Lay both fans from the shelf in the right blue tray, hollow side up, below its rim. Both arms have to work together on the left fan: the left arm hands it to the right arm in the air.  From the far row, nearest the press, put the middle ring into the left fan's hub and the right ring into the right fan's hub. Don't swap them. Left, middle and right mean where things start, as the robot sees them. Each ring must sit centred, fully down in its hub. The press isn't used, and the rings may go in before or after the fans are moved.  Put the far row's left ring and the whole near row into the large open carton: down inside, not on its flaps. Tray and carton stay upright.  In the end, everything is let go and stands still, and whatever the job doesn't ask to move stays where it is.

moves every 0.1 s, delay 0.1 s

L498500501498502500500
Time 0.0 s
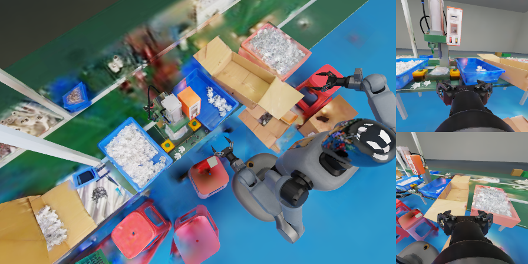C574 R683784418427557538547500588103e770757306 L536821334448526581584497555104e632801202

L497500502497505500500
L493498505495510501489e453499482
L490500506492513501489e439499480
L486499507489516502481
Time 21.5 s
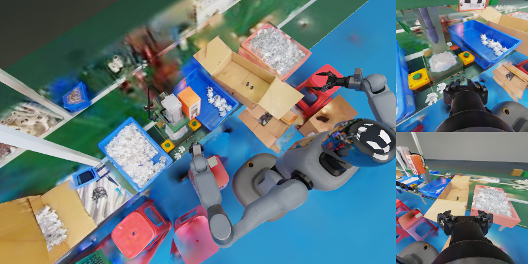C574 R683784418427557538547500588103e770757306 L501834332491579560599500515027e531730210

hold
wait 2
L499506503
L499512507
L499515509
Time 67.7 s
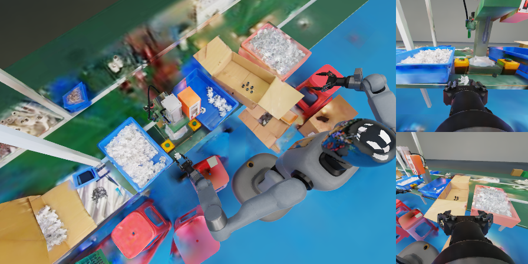C574 R683784418427557538547500588103e770757306 L470845312440538571576499565040e528738215

L500500500500500500504
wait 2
R492501498 L501491501
R483501495499500499500 L502483502
R465502489498499498495e506483512 L507472507501502501500
R453502486499498497495e508478520 L512467511501504501500
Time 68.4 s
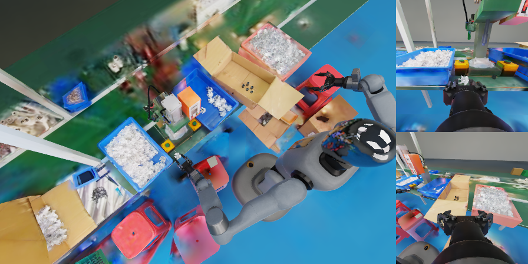C574 R677784417428558539548501588102e771755310 L471839313441538571577500564040e531736210

R442506479498496495491 L517465516501507500500e519496469
R436505478497497496493 L522463521501509501500e519498470
R432505476497497496491e505455560 L528466524501510502500
R435508476497496494494e497457572 L534470527501512501500
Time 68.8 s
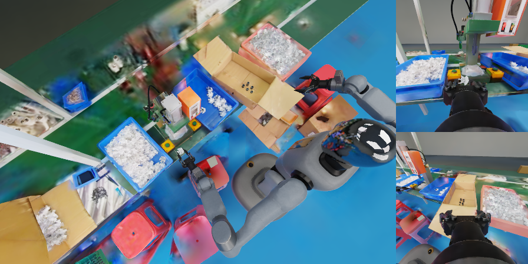C574 R652786411431563535547501588092e772745328 L480826320449537577584502554040e537735200

R435507475498496495491 L536472531501513501500
R436506477498497495493 L537476531501513502500
R435505476498497495490e459484591 L540480532501513502500
R435504479498497496493 L539481531500512502500
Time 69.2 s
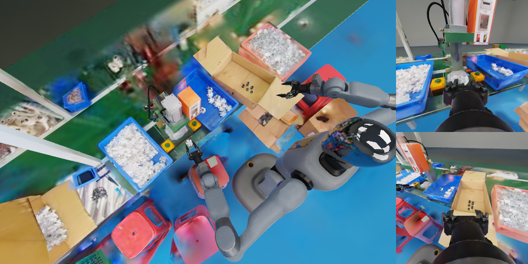C574 R628788403435569532545501589083e765735358 L493818330462536585592504540040e539734197

R435505479498496496491 L539482533500513502500
R436505482498497496494 L539481534501513501500
R436504483497498495492 L537483534501513501500
R436504484497498493495 L537484535500513502500
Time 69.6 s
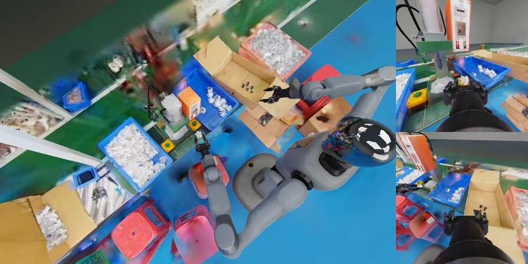C574 R598791393439576525541503591072e732728392 L511811345479535591598506520040e536734201

R435503486496498492494e408474536 L535486537500513502500
R435503487495497492500e410469522 L534487540501513502500e486506523
R436503491497498491495 L529491541500513502500e485509527
R436504490496499491500 L527496540500512502500
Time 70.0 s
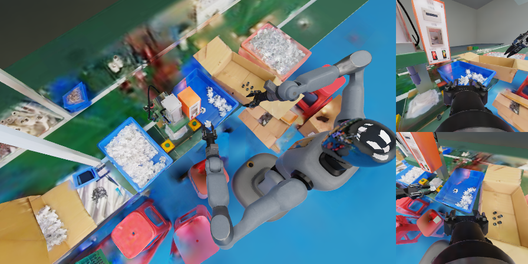C574 R575793386447583518538504593067e699720404 L523806359494535594600508503040e531735209

R436504488495498491495 L522496537500511502500
R436503491496499492500e422477483 L521496534500510502500
R446502493497499494500e436476480 L514496529500508502500
R457501498498500494500 L513496525500507501500
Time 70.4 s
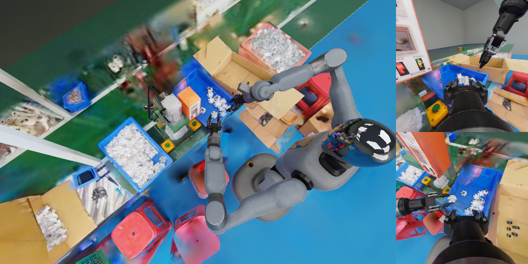C574 R547796377459591509534506594062e665713401 L535804375510535593598511486040e525736223

R473501501498501496500 L506497518500504501500
R484501501 L505497513500503501500
R494501502 L502498506e499505503
R498501499e496493496 L500498502e500505499
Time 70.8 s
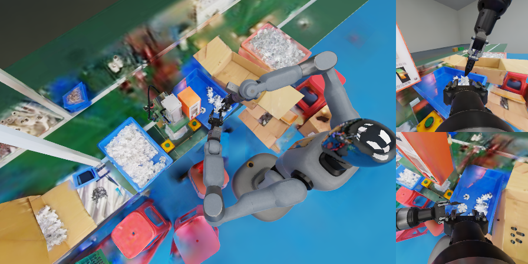C574 R540796378462592508535507594062e654710397 L538803381514535593597512481040e523737229

Re498493497
hold
hold
hold
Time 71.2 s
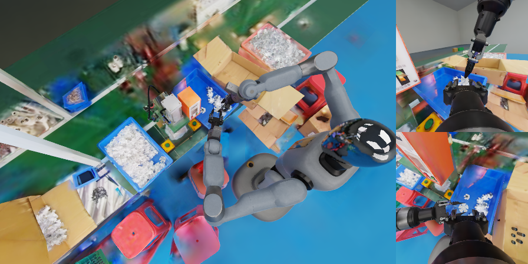C574 R539796378462592507535507594062e653710396 L537803381514535593597512481040e523737229

R497506500
R494513500
R494519500
R494519501
R494517501e490500495
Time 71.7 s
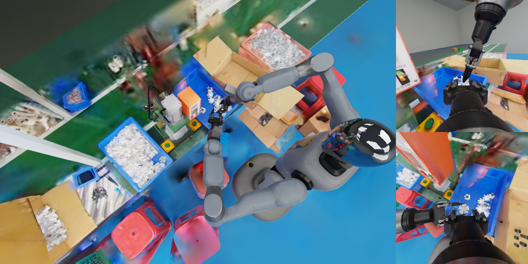C574 R537802377462592507535507594062e651712396 L537803380514535593597512481040e523737229

R495514501e491497495
R497506502
R499501502
R500500501500500500494
